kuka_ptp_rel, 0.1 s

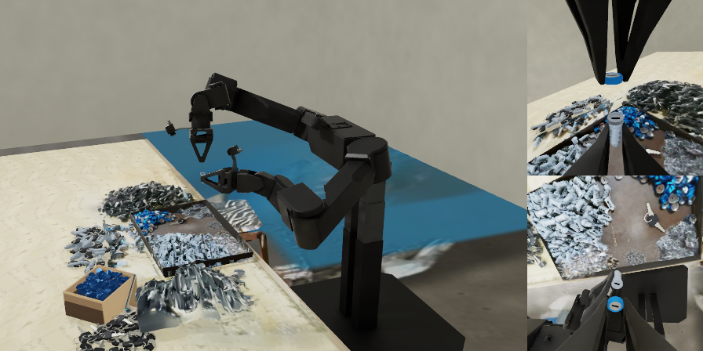R joints -113 9 86 -79 -125 -86 76, 581 13 232, 7 19 -98, -21 -96 -20, 15. L joints 77 -36 -90 128 56 57 -18, 576 27 170, 84 -55 -1, -54 -82 -19, 12. Torso joints 200. Base. Camera 1010 1682 802, -33 -88 -34, -94 35 0

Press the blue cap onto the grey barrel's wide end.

R: PTP_REL {A1 0.52, A2 0.00, A3 -0.52, A4 -0.41, A5 0.10, A6 -0.46, A7 -0.47}
R: GRIP(0.0)
L: PTP_REL {A1 0.12, A2 0.05, A3 -0.18, A4 -0.02, A5 0.00, A6 0.02, A7 0.00}
L: GRIP(0.0)
